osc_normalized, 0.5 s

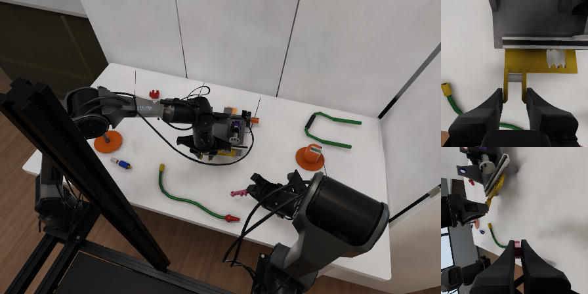R 195 -185 98, 39 69 -61, -16 -60 -79, 9. L 282 -14 79, 8 1 -100, 14 -99 0, 32. Camera -159 -195 799, 55 16 -82, 29 -96 0

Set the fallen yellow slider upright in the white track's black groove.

[0.000, 0.000, 0.000, 0.000, 0.000, 0.000, 1.00, 0.085, 0.015, 0.083, 0.026, -0.146, 0.010, 0.41]
